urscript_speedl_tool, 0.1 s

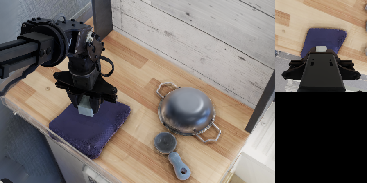R -81 523 326, -2 100 -1, 95 1 -30, 24. Camera 576, 0 83 55, 100 0 0

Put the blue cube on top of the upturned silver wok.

speedl(in_tool([-0.005, 0.001, 0.009, 0.00, -0.03, 0.02]), a=5)
rq_move(198)
